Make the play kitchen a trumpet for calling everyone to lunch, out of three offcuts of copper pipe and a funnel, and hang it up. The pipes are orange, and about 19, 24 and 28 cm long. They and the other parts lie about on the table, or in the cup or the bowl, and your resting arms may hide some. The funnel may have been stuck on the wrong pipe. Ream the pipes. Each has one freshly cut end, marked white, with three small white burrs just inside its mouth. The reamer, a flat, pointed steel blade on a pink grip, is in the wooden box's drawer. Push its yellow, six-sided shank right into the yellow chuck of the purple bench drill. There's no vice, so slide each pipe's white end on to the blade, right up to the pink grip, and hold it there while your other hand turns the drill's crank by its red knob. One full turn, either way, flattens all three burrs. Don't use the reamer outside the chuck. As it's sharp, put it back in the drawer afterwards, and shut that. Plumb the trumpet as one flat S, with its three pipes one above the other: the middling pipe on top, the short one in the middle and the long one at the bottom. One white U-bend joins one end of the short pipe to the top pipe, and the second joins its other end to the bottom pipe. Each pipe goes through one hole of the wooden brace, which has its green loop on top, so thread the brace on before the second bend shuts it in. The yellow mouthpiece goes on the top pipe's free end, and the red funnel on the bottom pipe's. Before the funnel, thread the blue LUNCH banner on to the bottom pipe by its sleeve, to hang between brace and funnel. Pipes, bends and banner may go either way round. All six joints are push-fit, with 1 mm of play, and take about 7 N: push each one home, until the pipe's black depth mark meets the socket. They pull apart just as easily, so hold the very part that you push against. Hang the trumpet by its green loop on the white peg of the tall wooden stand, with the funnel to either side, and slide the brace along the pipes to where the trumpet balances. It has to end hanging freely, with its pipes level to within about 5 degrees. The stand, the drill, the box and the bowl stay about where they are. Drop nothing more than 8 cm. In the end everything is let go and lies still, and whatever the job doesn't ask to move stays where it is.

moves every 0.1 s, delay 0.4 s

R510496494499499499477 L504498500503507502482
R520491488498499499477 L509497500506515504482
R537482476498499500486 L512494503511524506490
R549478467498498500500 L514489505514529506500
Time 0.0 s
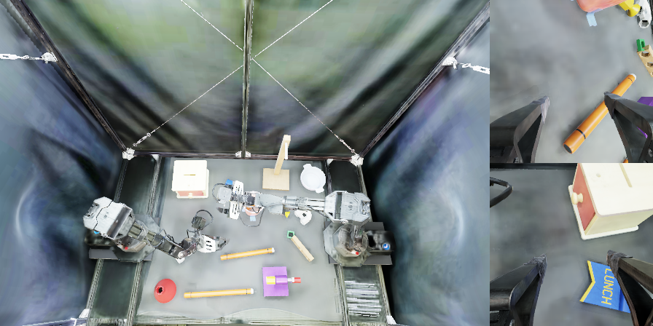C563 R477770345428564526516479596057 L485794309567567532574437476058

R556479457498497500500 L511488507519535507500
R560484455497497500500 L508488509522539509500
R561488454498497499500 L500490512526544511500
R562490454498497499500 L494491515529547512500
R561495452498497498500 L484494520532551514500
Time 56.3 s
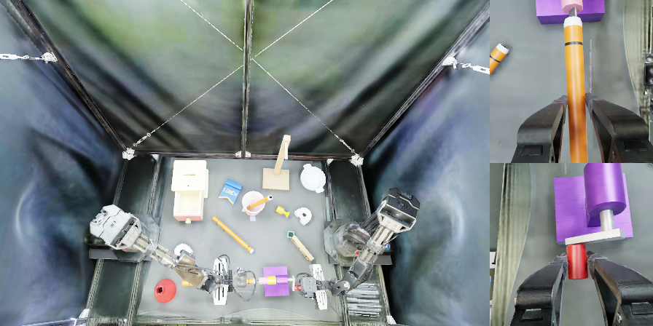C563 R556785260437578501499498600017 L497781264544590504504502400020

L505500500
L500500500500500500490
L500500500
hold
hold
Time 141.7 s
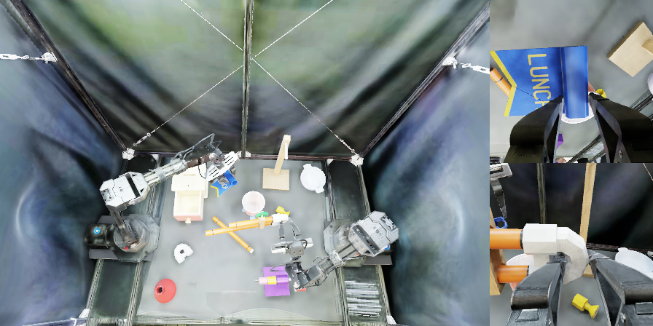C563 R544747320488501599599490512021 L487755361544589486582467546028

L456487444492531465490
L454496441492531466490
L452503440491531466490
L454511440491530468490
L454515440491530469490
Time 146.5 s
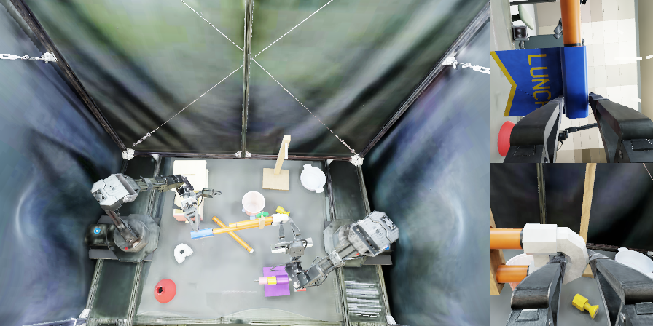C563 R544747320488501599599490512021 L464754306538505408498400494027

L523498504
L522498504
L522498504
L522498504
L521497504
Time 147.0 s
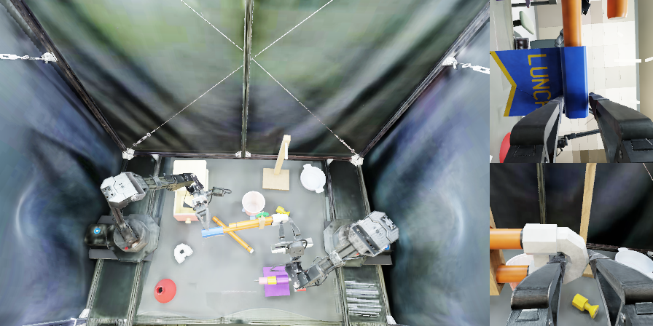C563 R544747320488501599599490512021 L474754307538505407499400495027

L514498502
L509498502
L504498501
L503498501
L502498501
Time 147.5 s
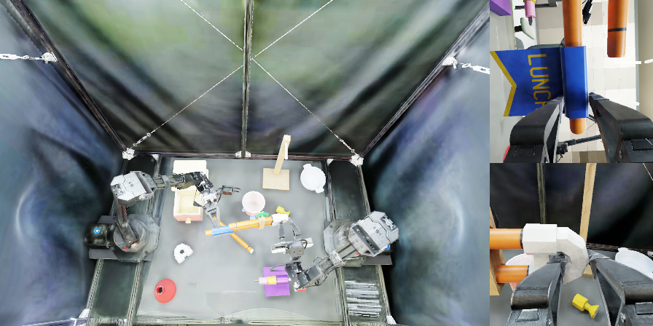C563 R544747320488501599599490512021 L482754308538505407499400495027

L501498501
L500498501
L500497500
L500497500
L500498500
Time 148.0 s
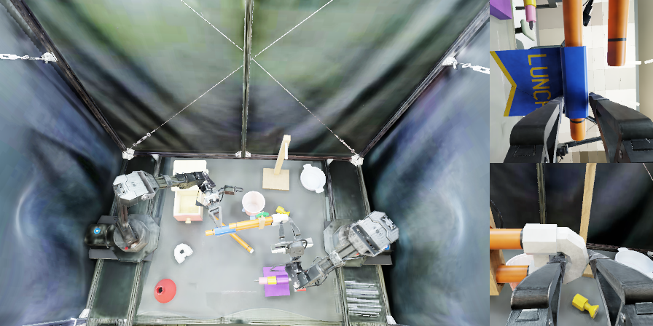C563 R544747320488501599599490512021 L483754309538505407499400495027

L500498501
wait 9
L500500500500500500517
L500500500500500500517
L500500500500500500514
hold
hold
hold
hold
L494500512
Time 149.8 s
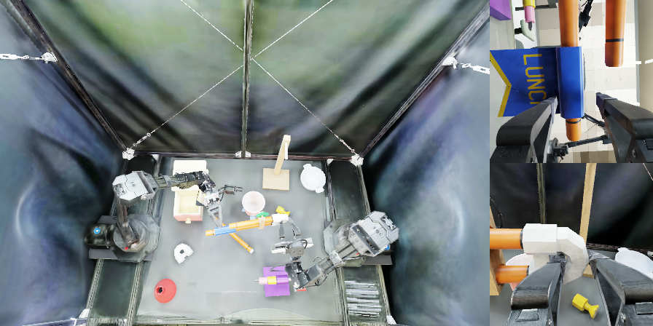C563 R544747320488501599599490512021 L484754309538505408499400494043

L489500525
L472498522499506490500
L458498512497512480500
L447498484496516474500
L440498463495518475500
R500500499500502502490 L438497449496518476500
R500501499500504503490 L438495441497519475500
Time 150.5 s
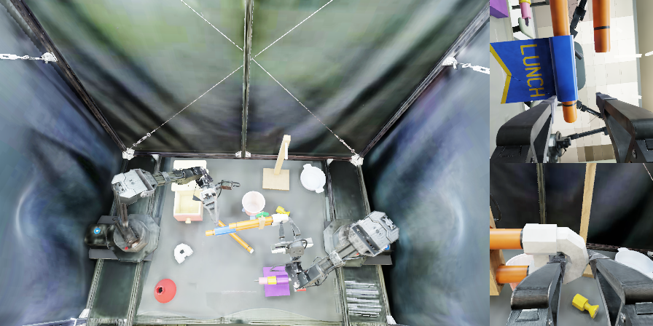C563 R544747320488501599599490512021 L473751313529499404480402495043

R499500499500503504490 L439497439496519475500
L440500439496519475500
L442504439496520474500
L443508438496520472500
L448517438496523468500
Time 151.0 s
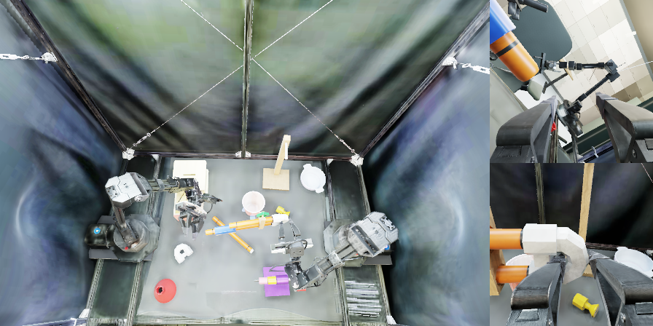C563 R544747319490500600599492510021 L448749291500489401441420509043

L452524439497525465500
L464535449497526464500
L476543460497526465500
L491544477498522469500
L498541489499519474500
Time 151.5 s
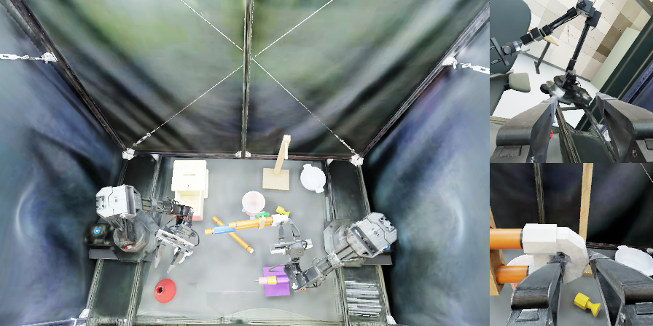C563 R544747319491500600599493509021 L427753266466494406416458533043

L500534498500511486500
L499529501501505496500
L498519502
L498511501
L497505501
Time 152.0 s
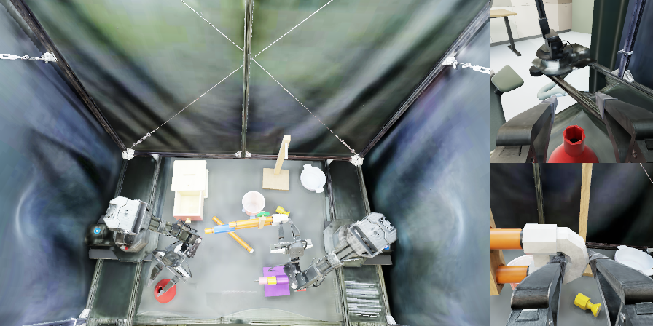C563 R544747319491500600599493509021 L421769255440514421420501560043

L497504502
L496504502
L496504502
L497503501
L498502501
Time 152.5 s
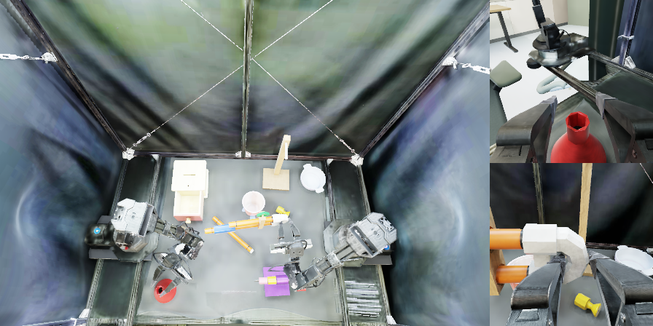C563 R544747319491500600599493509021 L422773255440515421421501561043

L498501500
hold
hold
hold
L500508501500500500511
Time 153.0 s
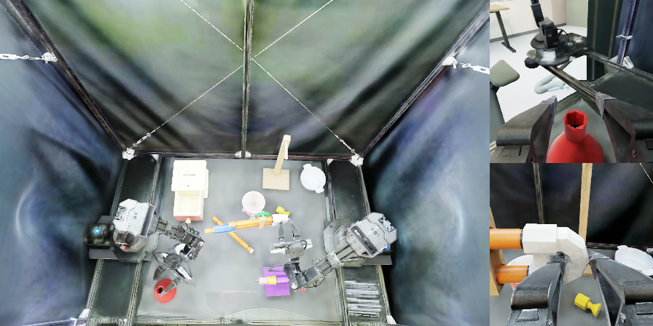C563 R544747319491500600599493509021 L421774255439515422421499561043

L501516502500500500511
L502523502500500500506
L502526502
L503522501
L504517501
L504509501
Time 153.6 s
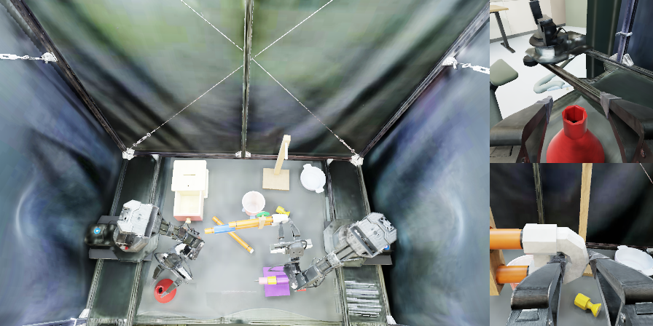C563 R544747319491500600599493509021 L421778255439514422422499562053

L504505501
L504502501
L504501501
L504500501
L504500501
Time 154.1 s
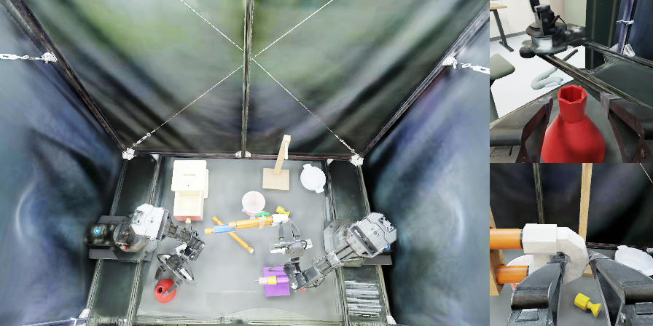C563 R544747319491500600599493509021 L420785255438514422422499562053

L504500501
L502500501
hold
hold
hold
hold
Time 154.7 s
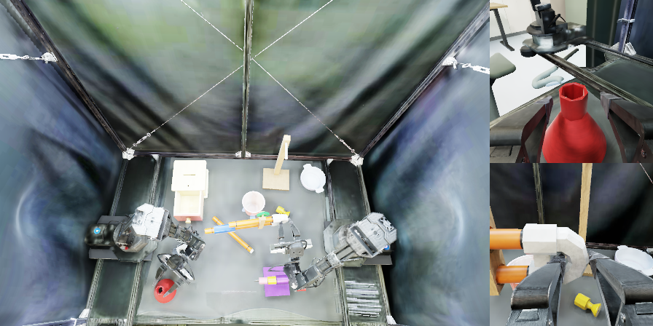C563 R544747319491500600599493509021 L421785256439514422421499562053

L500500500500500500460
L500500500500500500460
L500500500500500500460
L500500500500500500471
L501500500500500500471
L501500500500500500471
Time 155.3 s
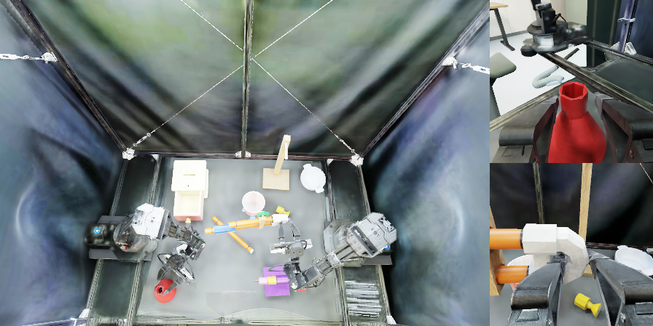C563 R544747319491500600599493509021 L421785256439514422421499562030

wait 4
L500486500
L500473500
L502465501506488495490
L503464503512476491490
L506465510518466490490
L508466515521463490490
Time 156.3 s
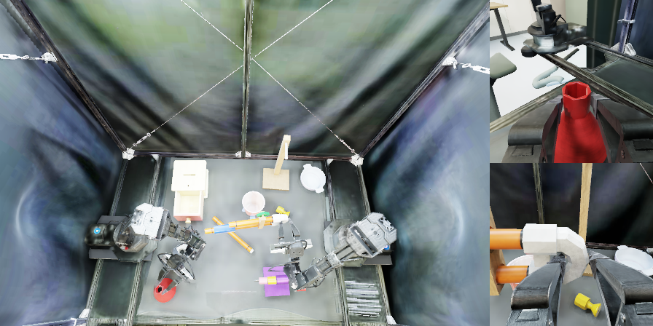C563 R544747319491500600599493509021 L422781256439514422421499562030

L511468522523461492490
L512471526524461494490
L515475533525461498490
L516477537525461501490
L520480542525460504490
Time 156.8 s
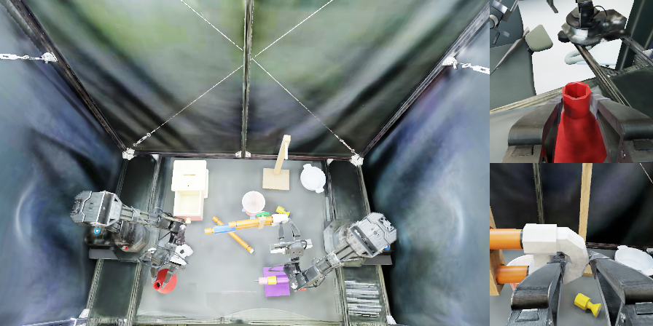C563 R544747319491500600599493509021 L426765260482544412402500519030

L523480544526460505490
L524483545525461508490
L524485544524462511490
L527489543522461515490
L529492543521460518490
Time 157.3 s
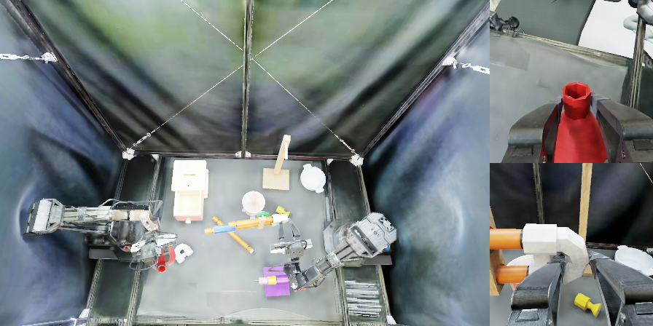C563 R544747319491500600599493509021 L433756279528579446413497451030

L530497539518459522490
L530500536515458525490
L530502527510460526490
L529504520506461526490
L528504513503469521490
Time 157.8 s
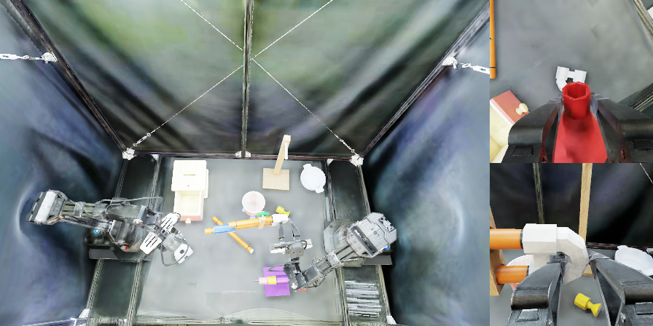C563 R544747319491500600599493509021 L442754297522597488456499410030

L528501509501477515490
L528500505501488507490
L527499504500495502490
L519499501
L512499501
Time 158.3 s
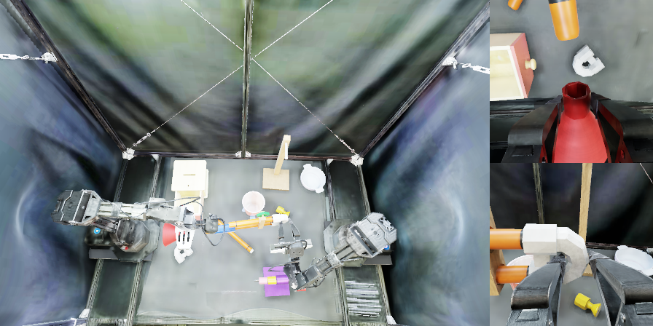C563 R544747319491500600599493509021 L453756306486599501508502400030

L507499500
L506499500
L505499501
L506499500
L505499501
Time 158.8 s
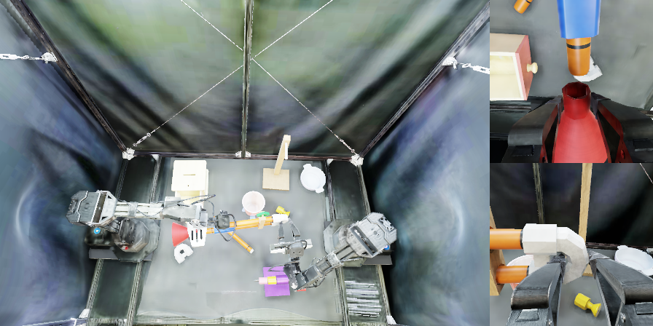C563 R544747319491500600599493509021 L458757306483599500512502401030

L503500500
hold
hold
hold
hold
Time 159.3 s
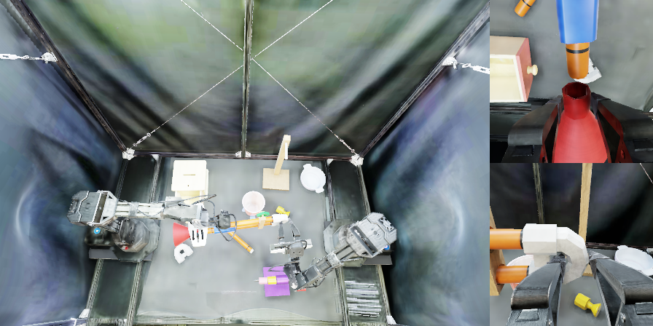C563 R544747319491500600599493509021 L459756306484599500512502401030

L503501499
L506502498501499499490
L509501499
L510500499
L509500499
L507500499
L505500499
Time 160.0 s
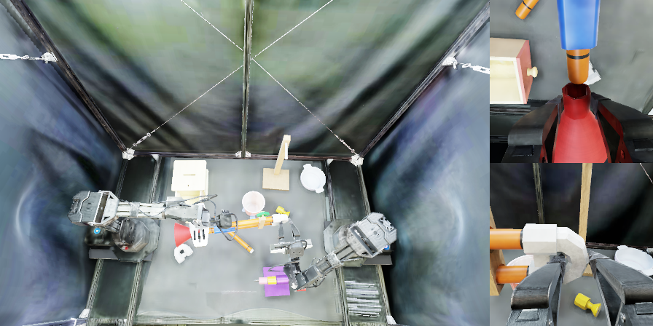C563 R544747319491500600599493509021 L462757307485599500514502401030

L503499499
hold
hold
hold
hold
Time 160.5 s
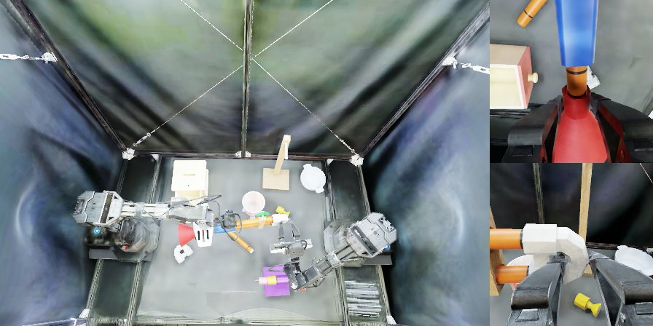C563 R544747319491500600599493509021 L464757307486599500514502401030

L502500500
L504499499500502500490
L507500500
L509500500
L510500501
L511500502
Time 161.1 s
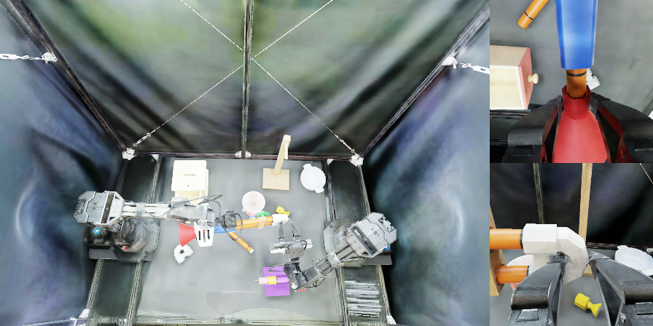C563 R544747319491500600599493509021 L465757307486599500514502401030

L512500502
L512500503
L514499504
R498500500 L515498503
L511498504
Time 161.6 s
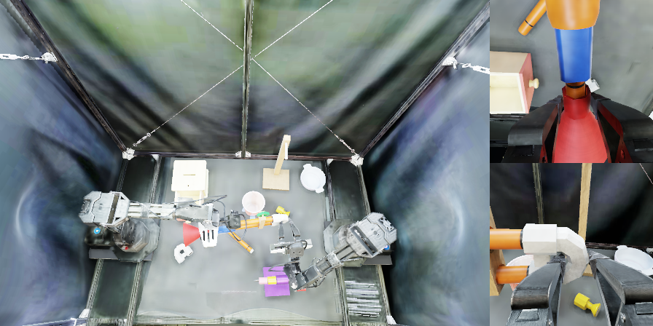C563 R545747319492500600599493508021 L469757307484599501513503401030

R498500499 L504498503
R497500499 L500498502
R497499499 L500498502
R497500499 L500498502
R497500499 L501497502
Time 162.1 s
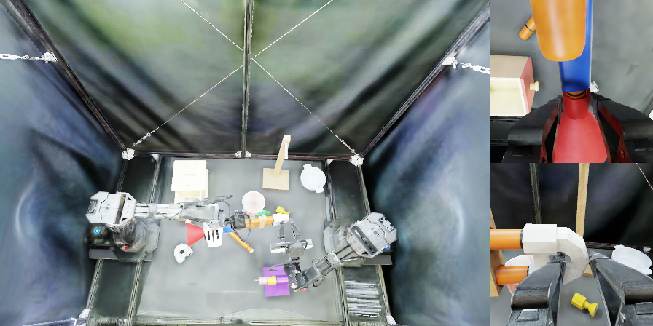C563 R545747319493500600599492507021 L472757307483598501513503401030

R497500500 L500498502
R497499500 L500498502
R497499500 L501498502
R497499499 L500498502
R497499499 L500497502
R497499499 L500498502
R497499499 L501498502500500498517
R497499499 L501498502500500498517
R497499499 L501497502500500497514
L499497501
L497499501
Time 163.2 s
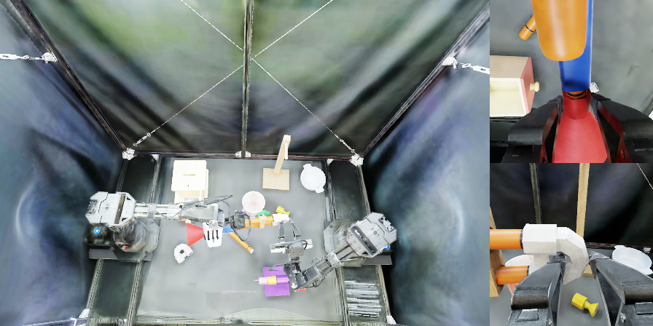C563 R545747319493500600599493507021 L471758307483599501513503401031

L497501501
hold
L500487501
L502474500
L499455496500514499500
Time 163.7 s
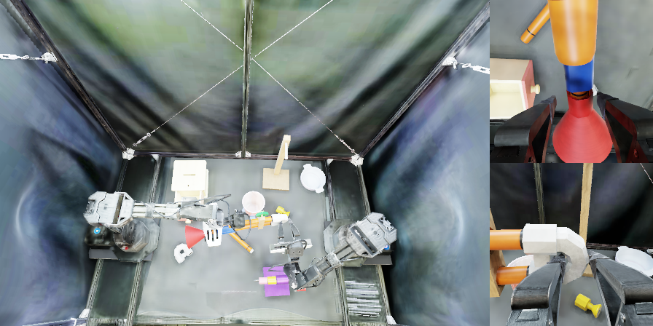C563 R544747319491500600599493509021 L472757307486599501513502401045

L494444492500527499500
L477451481500544498500
L464461471499555497500
R503503508501495499490 L455475466499561496500
R507505515501490499490 L450490467499561498500
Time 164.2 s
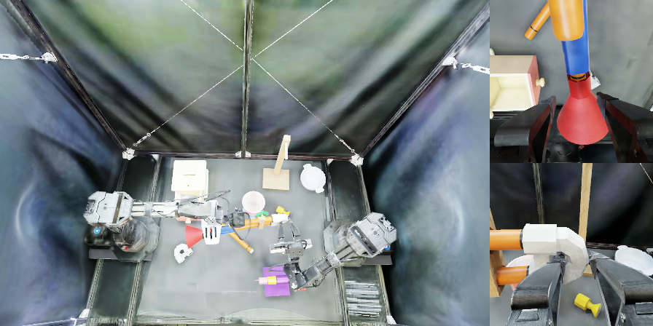C563 R544747319491500600599493509021 L471745308485599503498502400045

R508517515502488499490 L450505472499561499500
R505528510502489500490 L452516476499561500500
R503530505501493499490 L458530483498561500500
R501527502501496497490 L462540488498561500500
R501516501501498498490 L470555496498560501500
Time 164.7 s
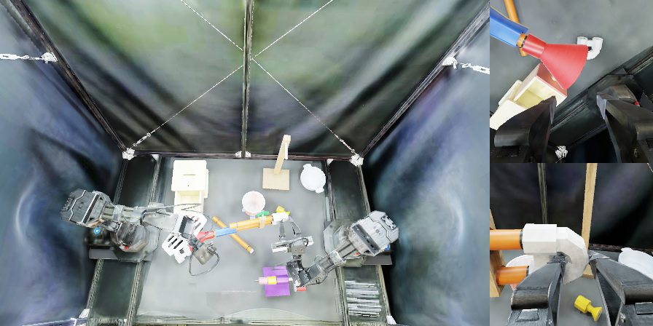C563 R545749322483499599598494517021 L451734295497600509418503442045

R503508502 L476566501499559501500
R503504501 L485574508499552502500
R503503502 L491578512499546503500
R503502501 L498575515499529503500
R503502501 L501571516499518503500
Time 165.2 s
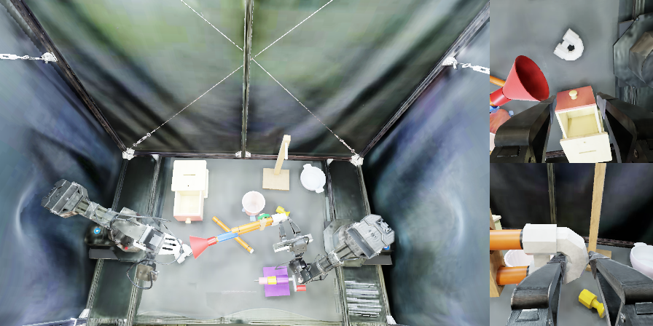C563 R545758323478498597597495522021 L434752293507600504407505536045

R502502501 L501563511500508503500
L500555508500502503500
L499542503500500503500
L497533501500500504500
L496521499500500504500
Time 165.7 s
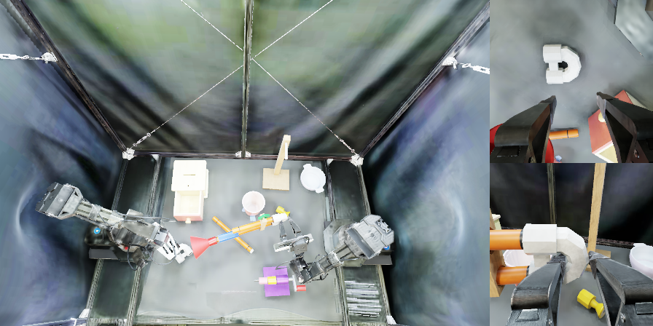C563 R546758324477498597597493523021 L433781299508600499434506575045

L496513499500499504500
L496508499500499504500
L495507500500499504500
L495507500501499504500
L495507500500500503500
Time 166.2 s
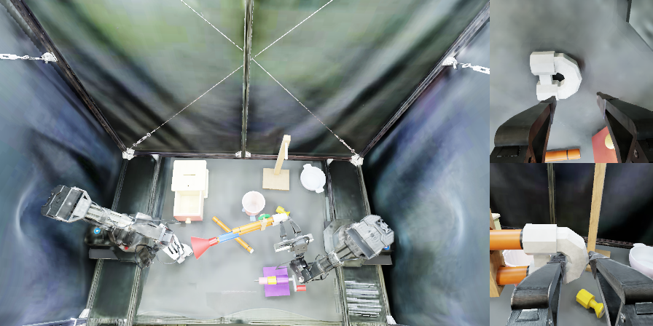C563 R546758324477498597597493523021 L433792300508600499434506575045

L497504499
L498503499
L499502500
hold
hold
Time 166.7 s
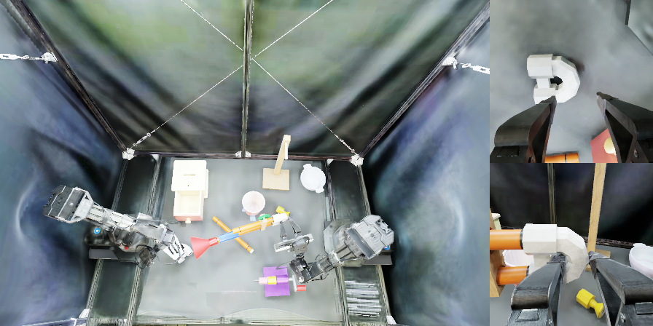C563 R546758324477498597597493523021 L432793300506600499434505575045

hold
L502506501502500500486
L505512502503500499486
L505515501502500498492
L502517500
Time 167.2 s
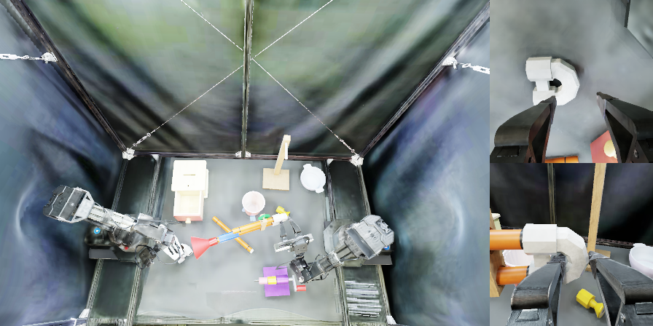C563 R546758324477498597597493523021 L432794300505600499434504575045

L501516500
L500515499
L500509499
L499504499
hold
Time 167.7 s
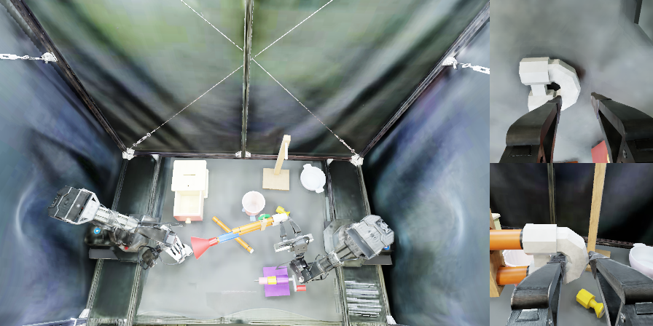C563 R546758324477498597597493523021 L433801301507600501434503575032

hold
hold
L500488499
L500477500
L501460500500503499500
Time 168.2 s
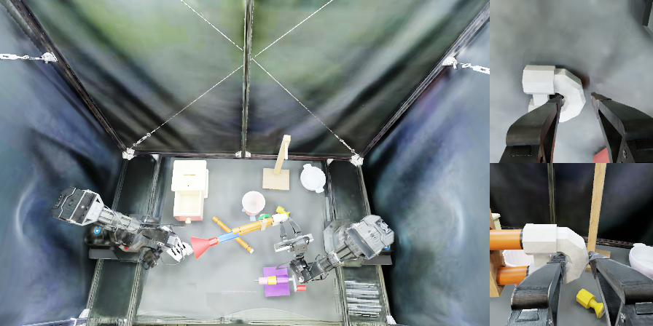C563 R546758324477498597597493523021 L433802301507600502433503575032

L503449499500505498500
L505467501500507498500
L509491504500507498500
L509507503500504498500
L507513503
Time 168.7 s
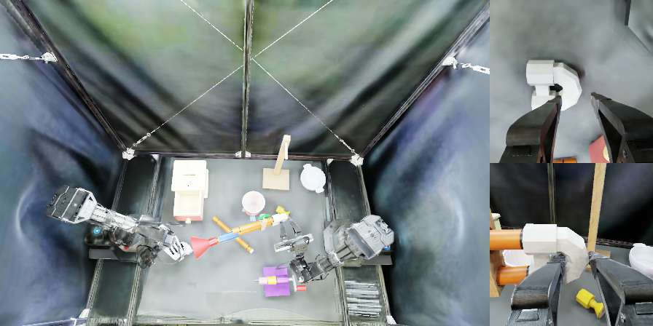C563 R546758324477498597597493523021 L432792302505600502435502576032

L503510502
L501505502
L501501502
L501500502
L500500502
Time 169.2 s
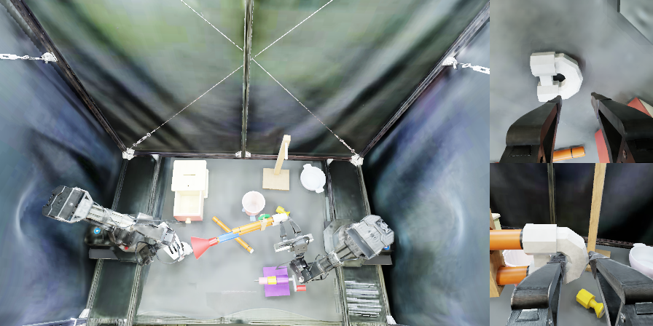C563 R546758324477498597597493523021 L434793302507600502440503580032

hold
hold
hold
hold
hold
L500506501
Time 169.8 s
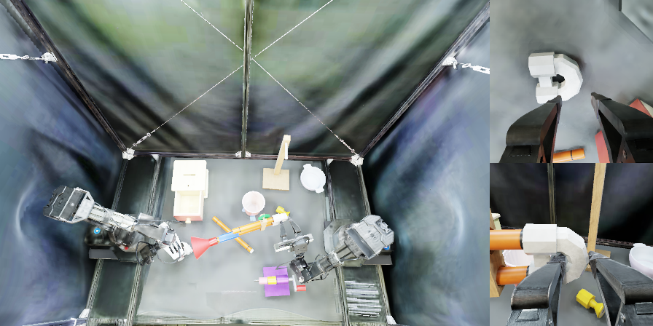C563 R546758324477498597597493523021 L434793302507600502440503580032

L500513503499498500500
L499518503
L498519502
L498518500
L498517500
L498511500
